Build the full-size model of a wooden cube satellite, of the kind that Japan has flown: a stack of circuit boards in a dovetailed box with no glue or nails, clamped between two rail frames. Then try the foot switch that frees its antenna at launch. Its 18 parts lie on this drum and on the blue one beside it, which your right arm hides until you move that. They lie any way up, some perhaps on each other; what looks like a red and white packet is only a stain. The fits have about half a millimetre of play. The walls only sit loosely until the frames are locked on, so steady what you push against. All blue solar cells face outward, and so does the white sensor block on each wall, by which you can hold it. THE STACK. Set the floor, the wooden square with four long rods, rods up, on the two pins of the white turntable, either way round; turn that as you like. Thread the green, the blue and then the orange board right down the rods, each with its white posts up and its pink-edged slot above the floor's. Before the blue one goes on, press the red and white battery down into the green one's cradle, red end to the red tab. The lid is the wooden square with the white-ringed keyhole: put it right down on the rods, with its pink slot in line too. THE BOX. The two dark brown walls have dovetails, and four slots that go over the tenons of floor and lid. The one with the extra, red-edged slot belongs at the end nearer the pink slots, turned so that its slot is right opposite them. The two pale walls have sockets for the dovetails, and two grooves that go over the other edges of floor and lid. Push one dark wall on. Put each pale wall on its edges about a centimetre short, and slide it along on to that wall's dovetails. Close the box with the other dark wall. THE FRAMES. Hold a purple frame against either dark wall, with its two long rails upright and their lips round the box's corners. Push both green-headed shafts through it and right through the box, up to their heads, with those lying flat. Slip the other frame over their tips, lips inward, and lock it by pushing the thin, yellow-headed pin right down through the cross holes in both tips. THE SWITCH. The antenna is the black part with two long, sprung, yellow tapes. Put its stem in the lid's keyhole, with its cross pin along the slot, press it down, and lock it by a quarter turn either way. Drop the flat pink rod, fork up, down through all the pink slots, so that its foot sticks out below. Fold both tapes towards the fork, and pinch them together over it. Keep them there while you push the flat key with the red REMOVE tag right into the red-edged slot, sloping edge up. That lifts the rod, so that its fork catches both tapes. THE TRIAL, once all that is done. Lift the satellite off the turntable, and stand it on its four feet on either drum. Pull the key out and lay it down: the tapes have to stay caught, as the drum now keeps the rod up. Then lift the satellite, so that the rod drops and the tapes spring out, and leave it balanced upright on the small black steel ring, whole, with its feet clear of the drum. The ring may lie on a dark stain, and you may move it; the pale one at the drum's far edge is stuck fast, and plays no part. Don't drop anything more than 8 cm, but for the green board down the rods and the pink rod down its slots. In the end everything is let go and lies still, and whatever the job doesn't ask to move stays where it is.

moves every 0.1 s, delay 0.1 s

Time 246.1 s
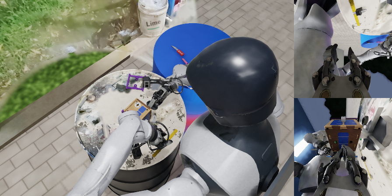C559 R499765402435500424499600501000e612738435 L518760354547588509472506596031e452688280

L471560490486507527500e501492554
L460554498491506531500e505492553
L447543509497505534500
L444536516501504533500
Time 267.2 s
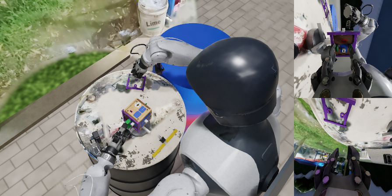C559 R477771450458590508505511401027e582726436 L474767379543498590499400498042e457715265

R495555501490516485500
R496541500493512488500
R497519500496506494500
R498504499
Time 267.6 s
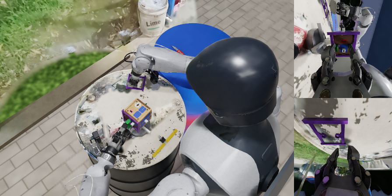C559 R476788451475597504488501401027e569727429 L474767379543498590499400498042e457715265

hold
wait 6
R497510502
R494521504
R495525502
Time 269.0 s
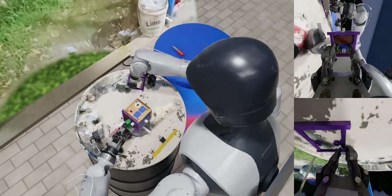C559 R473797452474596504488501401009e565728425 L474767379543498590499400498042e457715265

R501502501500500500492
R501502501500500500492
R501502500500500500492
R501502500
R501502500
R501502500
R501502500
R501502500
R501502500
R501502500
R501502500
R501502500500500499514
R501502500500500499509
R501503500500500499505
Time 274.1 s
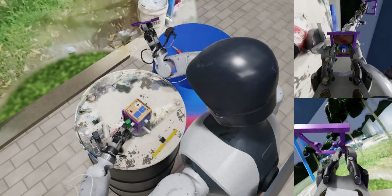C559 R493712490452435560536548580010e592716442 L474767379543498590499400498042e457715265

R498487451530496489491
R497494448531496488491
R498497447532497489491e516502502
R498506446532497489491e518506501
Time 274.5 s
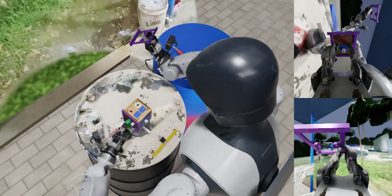C559 R491708467438425523535500594010e596714444 L474767379543498590499400498042e457715265

R501513451530498490491
R501522451530498489491
R501524451531498489491
R503531454532498489491e512493502
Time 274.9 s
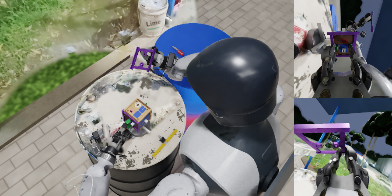C559 R490716444426434486527452583010e601713444 L474767379543498590499400498042e457715265

R504534457532497490491e512493501
R507539465531498491491
R509542466531498490491
R511545471532498491491
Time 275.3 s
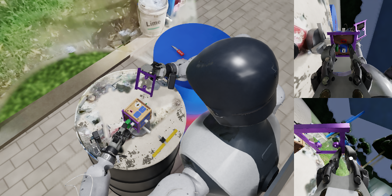C559 R493736424418465454512412546010e604707445 L474767379543498590499400498042e457715265

R512547474532497491491
R507546475530498491491e502488501
R504541472527497493491e501492500
R497520480513499497491
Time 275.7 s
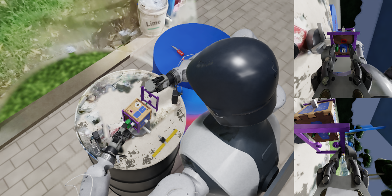C559 R496754415418496444500400507010e604701446 L474767379543498590499400498042e457715265

R491503484503500499491
R493497490
R498498495e502504500
Re504505500
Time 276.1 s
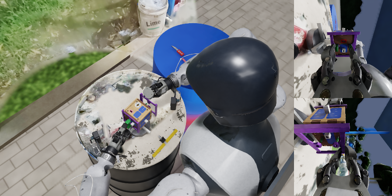C559 R494757409418502443498400499010e603701446 L474767379543498590499400498042e457715265

hold
hold
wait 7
R498499500500500501491
R496498501500501502491
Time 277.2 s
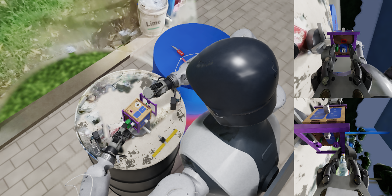C559 R494757410418502443498400500010e603702446 L474767379543498590499400498042e457715265

R496499499
R497500497
R496499495e504508500
R496499495e505509500
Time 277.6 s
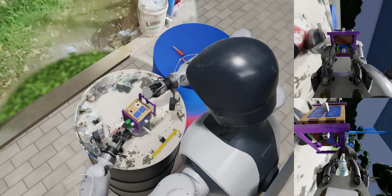C559 R492757409417501444500400499010e603703446 L474767379543498590499400498042e457715265

R496499496
R496500495
R497500495
R496499495
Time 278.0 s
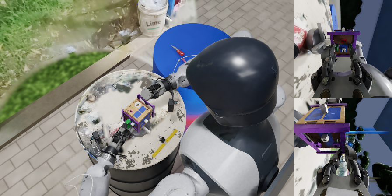C559 R491757408417500444500400500010e603705445 L474767379543498590499400498042e457715265

R495500494e501506500
R496499495e503507500
hold
hold
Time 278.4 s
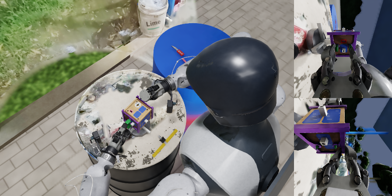C559 R490756406417500444500400499010e603706445 L474767379543498590499400498042e457715265

hold
hold
R500500500500500500514
R500500500500500500508
R500500500500500500505
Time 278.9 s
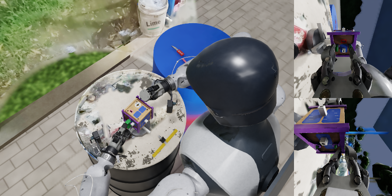C559 R490756406417500444500400500018e604706445 L474767379543498590499400498042e457715265

hold
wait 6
R507500505
R514500509
R522517509501500500540
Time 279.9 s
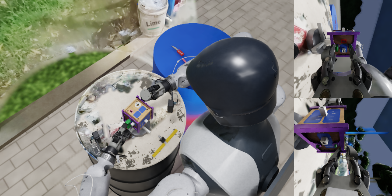C559 R493757407417500444500400500017e605707445 L474767379543498590499400498042e457715265

R527533506501500501540
R516532497500500499540e507521497
R501520489500500499524e501518497
R492505490500500501512
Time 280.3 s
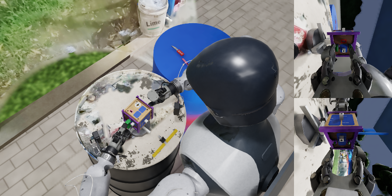C559 R498766407417501444500400498070e608711445 L474767379543498590499400498042e457715265

R493502490
R495499495
R498500497
Re503504499
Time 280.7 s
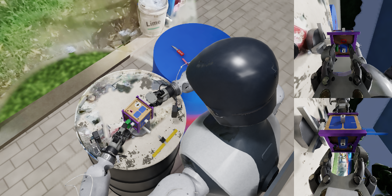C559 R497767405417500444501400498073e607713444 L474767379543498590499400498042e457715265

Re503503499
hold
hold
hold
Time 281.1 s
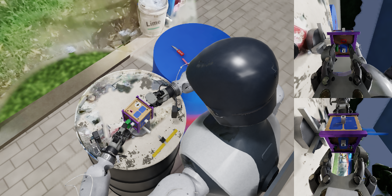C559 R497767405418500443501400498073e607714444 L474767379543498590499400498042e457715265

hold
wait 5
R499501498
R498501496
R496500495
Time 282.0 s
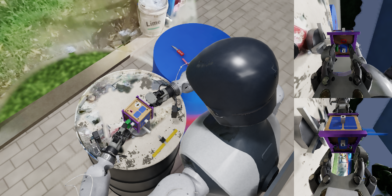C559 R496767404417500444501400498073e607714444 L474767379543498590499400498042e457715265

R496500495
R497500495
R497501496e503507498
R498500496e504508498
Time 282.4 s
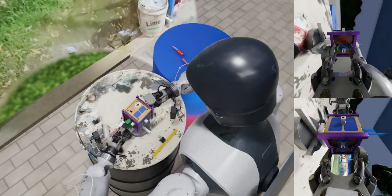C559 R495767402418501443501400498073e606715444 L474767379543498590499400498042e457715265

R499500498
R498500497
R500500500
R500500500
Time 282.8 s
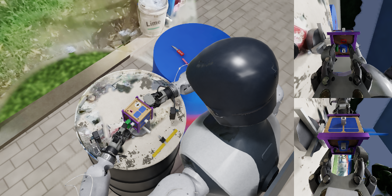C559 R494767403417501444501400498073e607716444 L474767379543498590499400498042e457715265

hold
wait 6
R498500498
R498500497
R499499497
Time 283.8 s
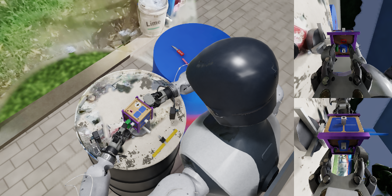C559 R494768403417501444501400498073e607716444 L474767379543498590499400498042e457715265

R500499498501500499500
R501499498502500498500
R502499499502499497500
R502499499
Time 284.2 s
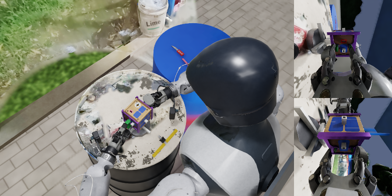C559 R494767403417504444498400496073e607716444 L474767379543498590499400498042e457715265

hold
hold
hold
R500500500
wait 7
R508500505 L496500493
R516499510 L493500485
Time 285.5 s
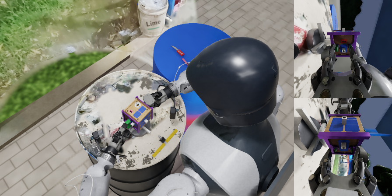C559 R495767403418504443498400496074e610713444 L474767378543497590499400498042e457714264

R529502517506497493495 L489501480
R539504520512492485495 L488502479
R542505526516491480490 L492503487
R541509527518491478492 L495503495e504503491
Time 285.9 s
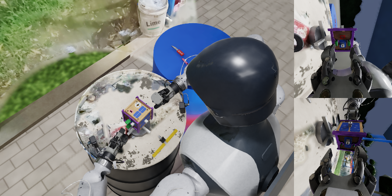C559 R510771409429530436478405480067e619707444 L471767371543497590499400497042e458713260

R545512532517493476488 L498502498e504505493
R549514537516495475491e525487493 L497502498
R551512542515499475487e525492492 L498502498
R550508543513501475491 L498502499
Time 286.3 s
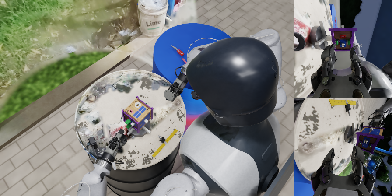C559 R529778420452564441451424458053e627700443 L471767371543497590498400497042e459714259

R551505542512504476488 L498501500
R552505543512506476492
R554502541510509476488
R555501540509512476492 Le503503495
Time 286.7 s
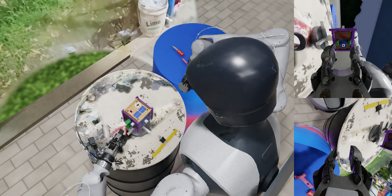C559 R552781437479587456425457450039e634696440 L471767371543497590499400498042e459714259

R555503537508517476488 Le504504494
R555505534507520477492
R542507524505517483495e509503496
R529509516504514488500
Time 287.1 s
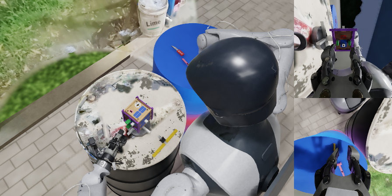C559 R576783453504595470405495470026e638695438 L471767371543498590499400498042e459715258

R515507506501507494500
R506504501
R502502500
R501501499
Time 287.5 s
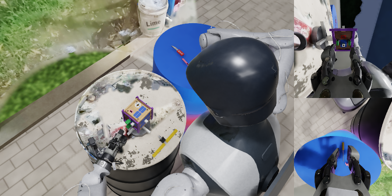C559 R579784454507595471403500476025e639695438 L471767371543497590499400498042e459715258

R501501499
R501501499
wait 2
R501504500
R501508500
R501510501
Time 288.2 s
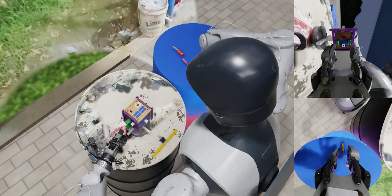C559 R580785454507595470403500476025e639696438 L471767371543498590499400498042e460715258

R500509500
R499508501
R499508501e494495503
R500509501e493494503
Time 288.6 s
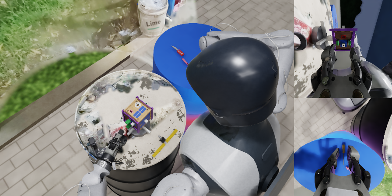C559 R580790453507595469403500477025e638696438 L471767371543498590499400498042e460715258

R500507503
R499504502
R500504501
R500506501
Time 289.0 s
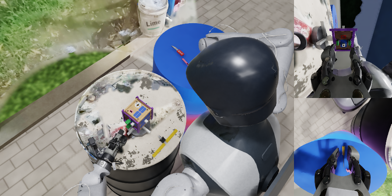C559 R580792454507595470403500477025e636695439 L471767371543498590499400498042e460715258

R499505501
R499504501
R499504502
R499503502
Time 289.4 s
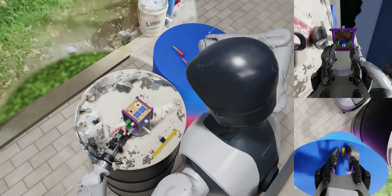C559 R580794454507595469403500477025e636695439 L471767371543498590499400498042e460715258

R500500500500500500500
R500500500
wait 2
R500500500500500500474
R500500500500500500474
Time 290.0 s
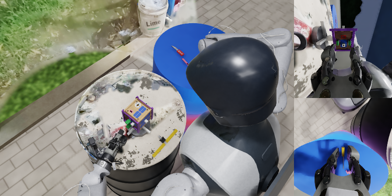C559 R580794454507595469403500477012e635695439 L471767371543498590499400498042e460715258

R500500500500500500487
R500500500500500500492
R500500500500500500492
R500500500500500500492
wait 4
R500491500 L498497503501503506500
R500482500 L497494506503506511500
